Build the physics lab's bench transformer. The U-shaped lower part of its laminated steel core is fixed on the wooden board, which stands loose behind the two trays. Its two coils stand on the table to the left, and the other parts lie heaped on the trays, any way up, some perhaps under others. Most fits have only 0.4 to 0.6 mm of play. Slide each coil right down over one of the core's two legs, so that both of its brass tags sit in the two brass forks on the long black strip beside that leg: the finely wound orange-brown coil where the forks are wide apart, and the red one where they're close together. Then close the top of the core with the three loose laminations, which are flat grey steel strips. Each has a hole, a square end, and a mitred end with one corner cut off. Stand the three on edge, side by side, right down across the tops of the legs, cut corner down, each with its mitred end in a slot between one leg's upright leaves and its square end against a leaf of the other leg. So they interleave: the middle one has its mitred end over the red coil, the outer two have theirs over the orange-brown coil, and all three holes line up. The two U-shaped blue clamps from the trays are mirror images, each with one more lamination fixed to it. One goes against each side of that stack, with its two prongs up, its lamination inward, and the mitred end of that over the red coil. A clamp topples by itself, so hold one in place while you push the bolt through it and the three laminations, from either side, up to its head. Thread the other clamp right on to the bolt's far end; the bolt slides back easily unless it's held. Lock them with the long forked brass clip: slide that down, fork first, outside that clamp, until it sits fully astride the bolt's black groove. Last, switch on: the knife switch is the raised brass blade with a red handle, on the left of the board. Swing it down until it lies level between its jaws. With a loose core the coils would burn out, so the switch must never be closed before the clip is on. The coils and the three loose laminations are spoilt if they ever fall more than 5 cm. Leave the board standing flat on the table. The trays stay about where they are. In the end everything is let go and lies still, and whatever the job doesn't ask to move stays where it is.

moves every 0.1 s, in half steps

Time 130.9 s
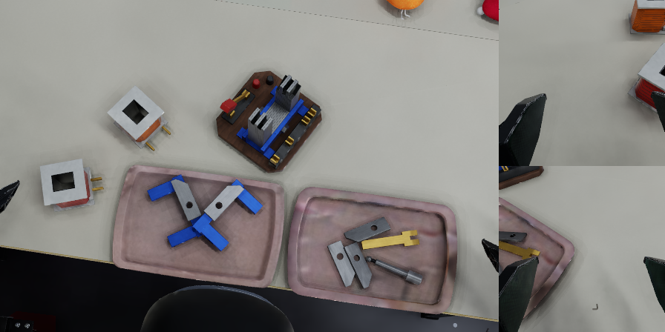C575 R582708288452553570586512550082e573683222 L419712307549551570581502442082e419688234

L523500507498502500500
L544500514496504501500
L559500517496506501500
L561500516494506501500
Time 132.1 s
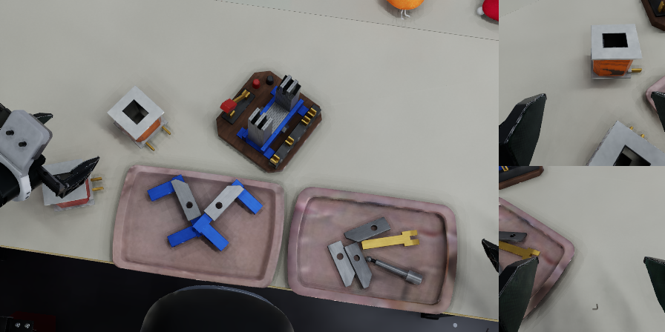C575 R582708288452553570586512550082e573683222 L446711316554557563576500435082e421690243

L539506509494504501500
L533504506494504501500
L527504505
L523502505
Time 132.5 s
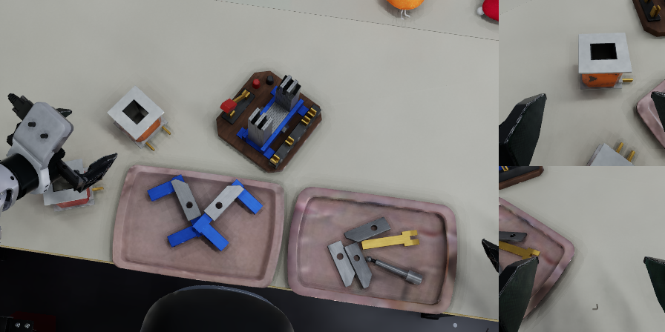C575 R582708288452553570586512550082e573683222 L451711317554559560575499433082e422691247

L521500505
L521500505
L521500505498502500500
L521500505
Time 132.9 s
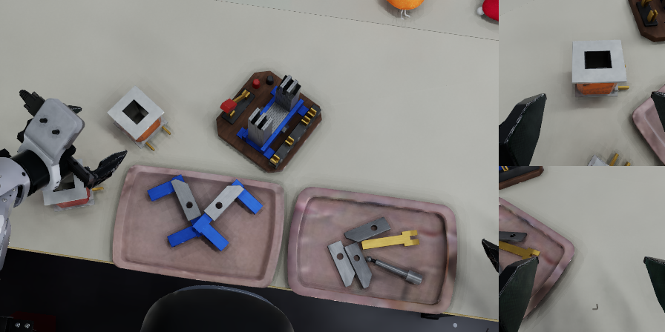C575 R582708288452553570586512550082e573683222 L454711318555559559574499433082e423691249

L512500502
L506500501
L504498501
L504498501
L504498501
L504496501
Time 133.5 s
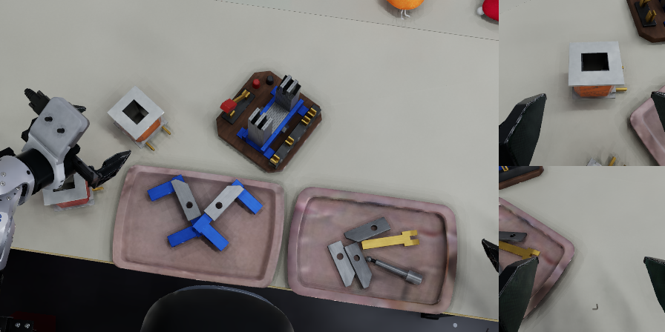C575 R582708288452553570586512550082e573683222 L455711318555560559574498433082e423691249

L504498501
hold
hold
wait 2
L514514514
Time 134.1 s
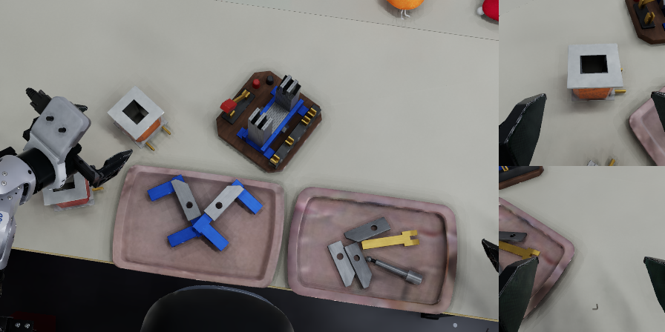C575 R582708288452553570586512550082e573683222 L456711318555559559574498433082e424692250

L526530529
L529538535
L524540531
L519532526
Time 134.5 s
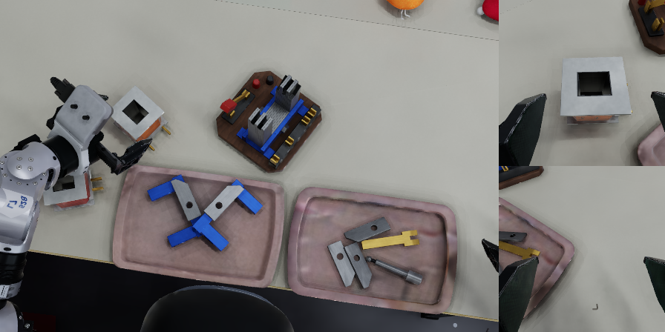C575 R582708288452553570586512550082e573683222 L461716323556559559574498432082e427694254

L515526520
L510520515
L507514511
L503508508
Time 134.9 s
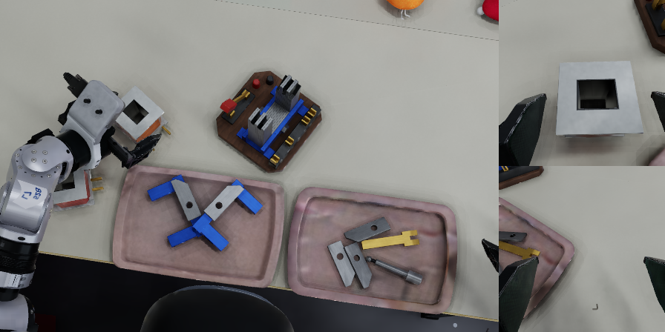C575 R582708288452553570586512550082e573683222 L464719326555560558574498433082e430695257

L501502504
L501500504500500502460
L500498502502500502460
L500500502500500502460
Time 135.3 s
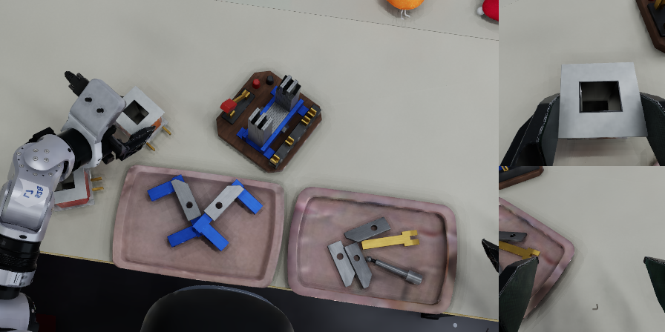C575 R582708288452553570586512550082e573683222 L464720327555560559574498433056e430695257

L500500500500500502460
L500500500500500500460
L500500500500500500460
L500488500
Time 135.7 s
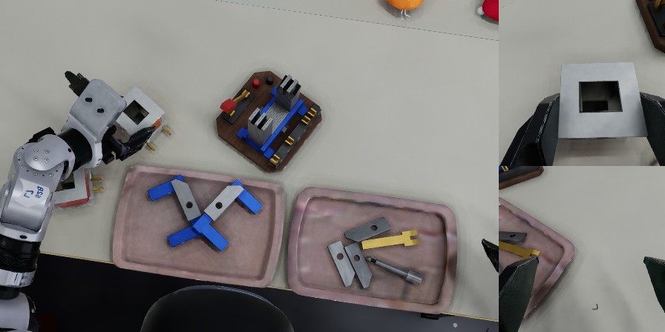C575 R582708288452553570586512550082e573683222 L464720327555560559574498433056e430695257

L500478500
L500458500
L501438504
L503448506
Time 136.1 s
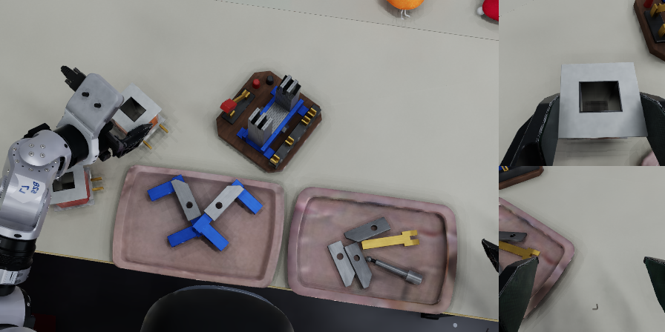C575 R582708288452553570586512550082e573683222 L464715327553562558574498433056e429693259

L502470504
L500486502
L501484504
L501484506
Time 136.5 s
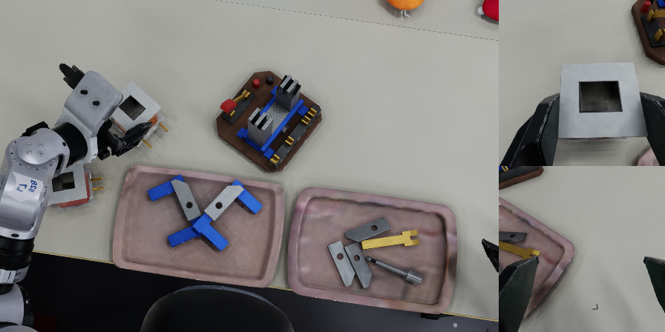C575 R582708288452553570586512550082e573683222 L464714326554562558574498433056e429693259

L501486504
L501488504
L501492504
L502496502
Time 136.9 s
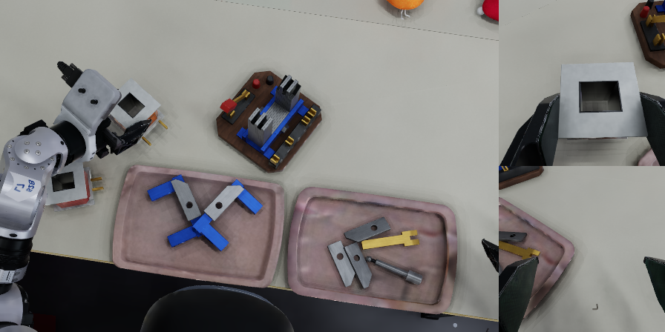C575 R582708288452553570586512550082e573683222 L464712327554560558574498433056e429693259

hold
hold
hold
R477498509505498505500 L501492492503500492490
R454498518507496511500 L504484483506500481490
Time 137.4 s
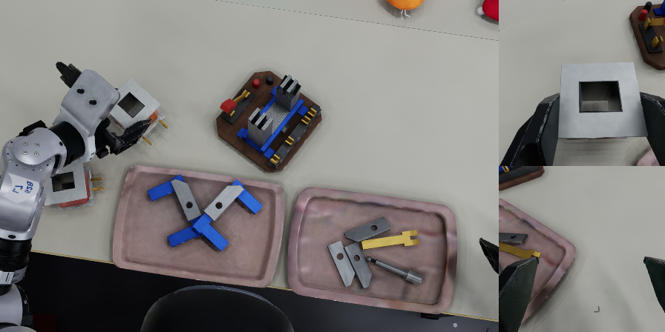C575 R580708289451551570585513550082e572684222 L464711326556558559574497433056e429693258

R439494524510494515500 L507474473510502468490
R439494524512492515500 L512466466511502462490
R439494524512492515500 L511458464513502458490
R439494524512492513500 L513454464513502458490
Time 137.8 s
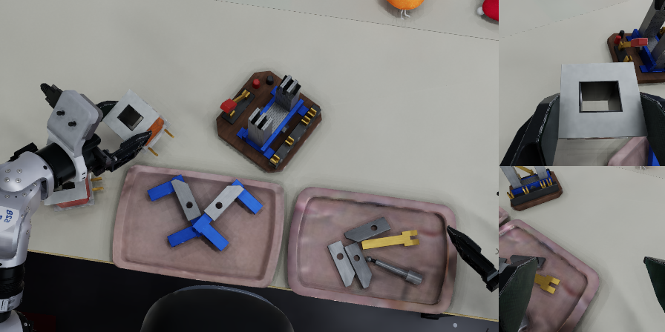C575 R570707293444542572582517554082e570688222 L465706320567541562572484432056e429698251

R439494524510494513500 L516450466511502458490
R437494524510494515500 L518448465509502459490
R437494524512492515500 L526442464506504457490
R439494524512492515500 L531438462503504457490
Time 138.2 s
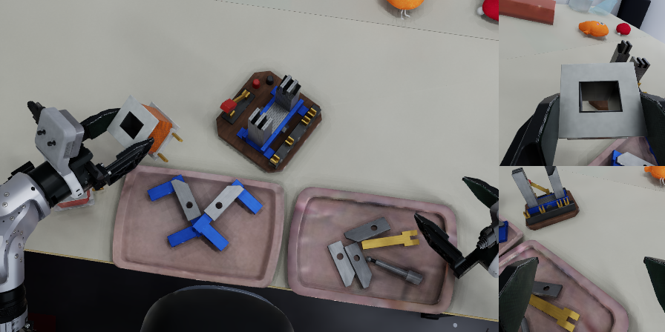C575 R560707296440534572580520557082e568693223 L467698316574521564567472431056e431701245

R444494521510492513500 L545438472496502468490
R450494519509494511500 L554444483489502481490
R454494516507494509500 L561450488487504490490
R452494516507494511500 L570472495483502506490
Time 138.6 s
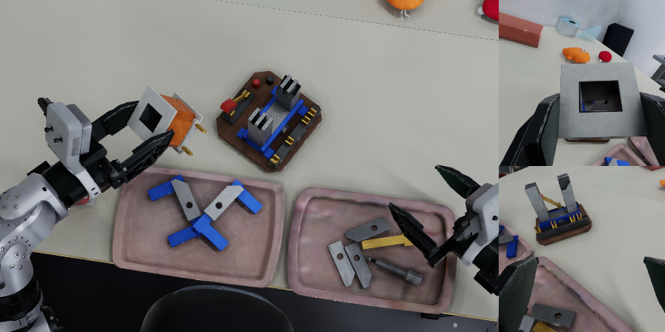C575 R551706300435525572576522561082e564697225 L477684314576511565563462432056e438703253

R448494519509492511500 L577492504481500523490
R456496516507494509500 L567508503483504524490e540478571
R452494516509494509500 L563526506482502533490e529474555
R446494519509492511500 L568538511483500537490
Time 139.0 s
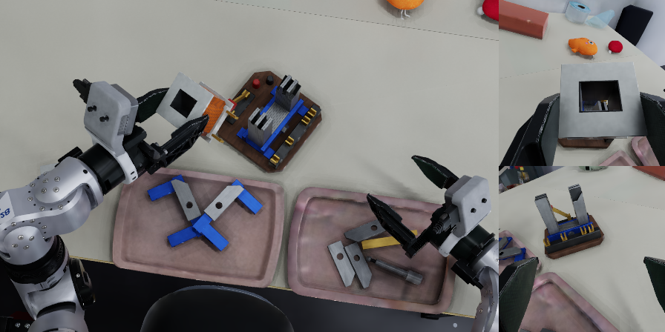C575 R544706303432518571573524564082e562700227 L486682318570526567571468437056e445700266

R456494516509492509500 L565524502487506524490
R459496513507494507500 L553536501489506526490
R461498513507496507500 L547536502491502525490e500484516
R457496514507494509500 L551532503493504525490e498480516
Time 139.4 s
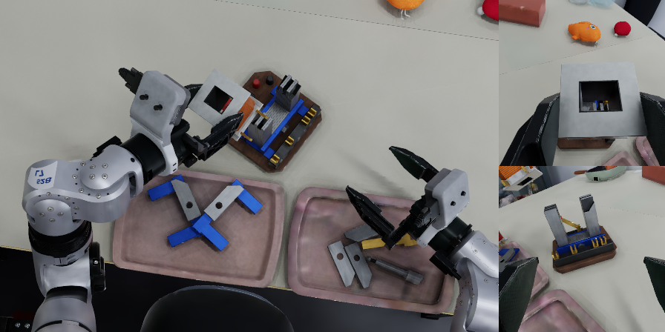C575 R539706305430512570571525566082e559702229 L494684319566537565575476438056e449696272

R463494513507494505500 L542530501494502519490
R477496507504496503500 L540526497494504513490
R486498504 L530524500496502513490
R490498501 L526520501497500510490e491486509
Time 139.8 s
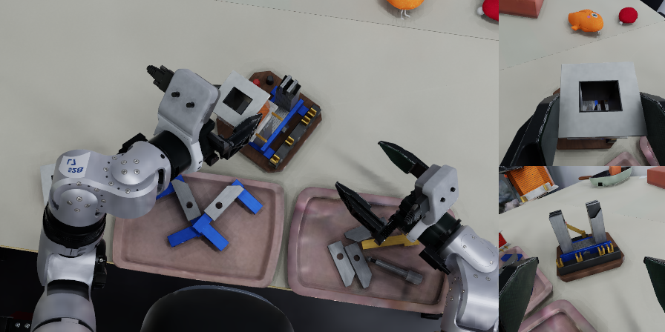C575 R535705307429508570569525568082e557703230 L499688320562545565577482439056e450694274

R490498501 L524520499497500510490e487486508
R490498501 L524518497497502508490
R490498501 L529516494497506506490
R492498501 L520516499497502508490
